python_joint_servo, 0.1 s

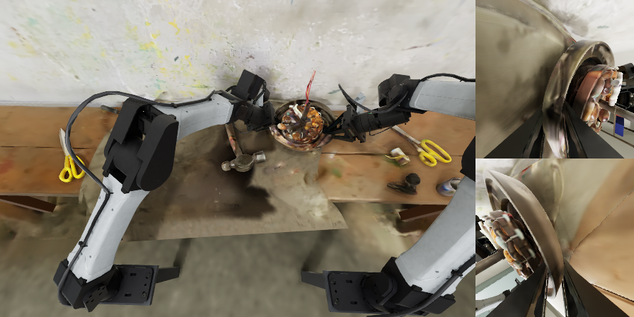R joints -11 124 86 -46 -40 9, 432 -284 40, 20 62 -76, -23 -72 -66, 21. L joints -35 147 116 -17 27 -43, 479 -110 24, 23 -71 -66, -13 -70 70, 24. Camera 55 0 546, 48 2 -88, 3 -100 -1
right.servo_j([-0.191, 2.158, 1.504, -0.810, -0.706, 0.160])
right.gripper.move(0.021)
left.servo_j([-0.603, 2.573, 2.032, -0.297, 0.473, -0.752])
left.gripper.move(0.024)

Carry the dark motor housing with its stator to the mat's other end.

right.servo_j([-0.190, 2.090, 1.569, -0.922, -0.711, 0.163])
right.gripper.move(0.000)
left.servo_j([-0.605, 2.519, 2.100, -0.424, 0.462, -0.738])
left.gripper.move(0.000)
